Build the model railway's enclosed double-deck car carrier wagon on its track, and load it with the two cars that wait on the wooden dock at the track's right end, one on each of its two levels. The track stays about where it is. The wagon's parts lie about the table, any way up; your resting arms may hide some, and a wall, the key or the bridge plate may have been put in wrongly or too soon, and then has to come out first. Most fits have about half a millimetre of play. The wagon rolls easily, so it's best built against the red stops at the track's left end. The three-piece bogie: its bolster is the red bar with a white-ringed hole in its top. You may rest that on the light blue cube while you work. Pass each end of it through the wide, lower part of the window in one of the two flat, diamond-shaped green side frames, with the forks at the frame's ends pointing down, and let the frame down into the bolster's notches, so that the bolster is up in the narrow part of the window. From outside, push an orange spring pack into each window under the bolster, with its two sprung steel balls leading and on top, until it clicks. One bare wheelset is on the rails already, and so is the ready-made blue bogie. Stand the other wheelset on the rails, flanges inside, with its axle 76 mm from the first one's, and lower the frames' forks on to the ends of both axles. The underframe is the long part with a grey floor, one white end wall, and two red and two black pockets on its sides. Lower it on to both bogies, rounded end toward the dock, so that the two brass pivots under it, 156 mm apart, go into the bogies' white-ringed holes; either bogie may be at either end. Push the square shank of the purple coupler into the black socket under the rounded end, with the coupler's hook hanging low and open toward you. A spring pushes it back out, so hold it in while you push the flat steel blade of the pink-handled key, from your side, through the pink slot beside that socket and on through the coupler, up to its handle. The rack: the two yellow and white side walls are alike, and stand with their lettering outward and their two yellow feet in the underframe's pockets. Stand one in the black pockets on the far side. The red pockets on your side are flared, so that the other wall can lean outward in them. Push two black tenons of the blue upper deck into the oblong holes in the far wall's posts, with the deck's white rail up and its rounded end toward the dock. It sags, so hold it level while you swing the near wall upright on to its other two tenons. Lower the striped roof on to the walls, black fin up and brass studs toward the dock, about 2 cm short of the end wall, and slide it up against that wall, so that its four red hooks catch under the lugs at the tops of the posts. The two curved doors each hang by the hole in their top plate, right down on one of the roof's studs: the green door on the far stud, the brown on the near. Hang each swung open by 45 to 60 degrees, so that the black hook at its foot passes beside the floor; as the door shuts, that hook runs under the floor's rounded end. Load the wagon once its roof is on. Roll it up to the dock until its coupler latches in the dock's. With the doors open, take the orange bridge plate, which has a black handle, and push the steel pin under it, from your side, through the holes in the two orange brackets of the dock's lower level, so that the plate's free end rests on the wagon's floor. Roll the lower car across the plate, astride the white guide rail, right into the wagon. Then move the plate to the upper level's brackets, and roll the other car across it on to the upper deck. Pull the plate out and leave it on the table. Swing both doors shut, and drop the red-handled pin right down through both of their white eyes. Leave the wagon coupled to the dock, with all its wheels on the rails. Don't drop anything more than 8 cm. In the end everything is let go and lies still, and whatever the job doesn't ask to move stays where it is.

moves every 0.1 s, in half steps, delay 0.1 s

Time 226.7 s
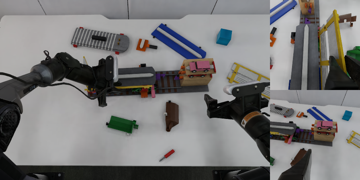C567 R567654314484565574598502519099 L487677329565576502505499400022

hold
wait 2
R512496512496512506500 L490488498
R524494524493522510500 L479478498
R540490541486540517500 L463466495499496503500
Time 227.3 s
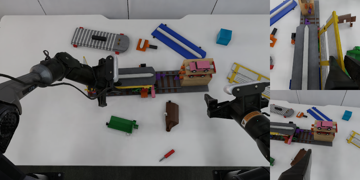C567 R567654314484565574598502518099 L487676328565576503505499400022

R549494552479552522500 L449460490495490504500
R559502559475562528500 L431462482491476510500
R567510562474566529500 L422466477489464516500
R573518562473568532500 L411476472489446520500
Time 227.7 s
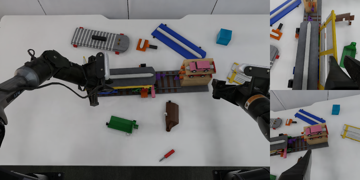C567 R575653322497572569598516488099 L479669327561579507513500401022

R576522558473570534500 L403482473491434524500
R578532553474572535500 L398484477498424521500
R579536550476572535500 L398484482503418516500
R584542546478574534500 L401480483510418507500
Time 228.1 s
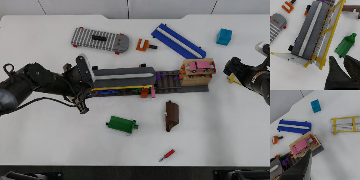C567 R587657332509583556582526449099 L464665321546586523546499411022

R586546541478574534500 L403476484516418502500
R588554536480574533500 L408472486523420492500
R590558530480574533500 L414468488527422486500
R591564523479574531500 L424468487531428480500
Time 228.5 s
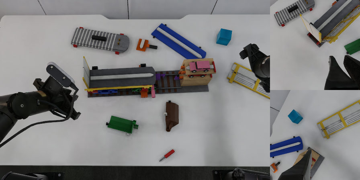C567 R602665340514590540549529418099 L448661316529583548580506440022

R593568518481576530500 L433466488533434475500
R594574509481576530500 L448470490531446475500
R596578504483576531500 L460472494527458477500
R593582494482576530500 L476480500520474485500
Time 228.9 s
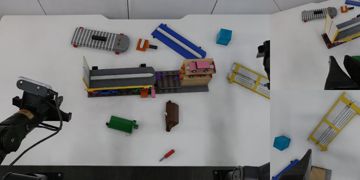C567 R617677343513596524507523403099 L439657312518570569596502472022

R591584488482576530500 L487486506512486493500
R580580484485570526500 L492490508505494498500
R568576481486562524500 L494492507
R547562483490546517500 L496492506
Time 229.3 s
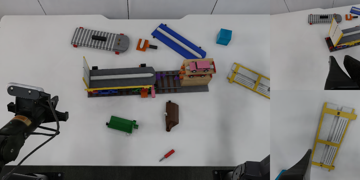C567 R633690342508599512466513407099 L436655312515566573598498481022

R534550487493534514500 L499494507
R516534493496520511500 L499494507
R507522497497512508500 L498494505
R501512497498506505500 L497496503
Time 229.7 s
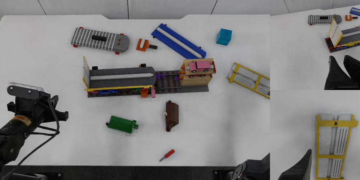C567 R638698341504600507450508414099 L436655312515565574598499481022

R498506496499504503500 L499496503
R498504496 L499498503
R498504496 L501496502
R498504496 L501496502
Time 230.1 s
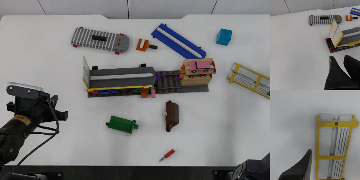C567 R638699341503600507449507414099 L436655312515565574598499481022

R498504496
R498504496
R498504496
R498504496
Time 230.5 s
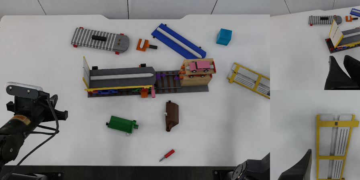C567 R638699341503600507449507414099 L436655313515565574598498481022

R498504496
hold
hold
hold
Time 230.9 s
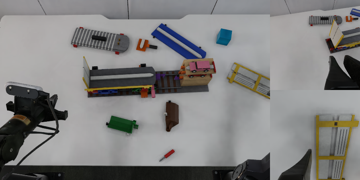C567 R638699341503600507448507415099 L436655313515565575598499481022

hold
R500510500
R502518499498502501500
R503528501
R503532501
R505524502
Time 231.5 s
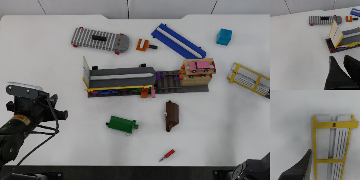C567 R637703339501600504447504415099 L436655313515565575598499481022

R507520506
R507516506
R505516507
R504516505
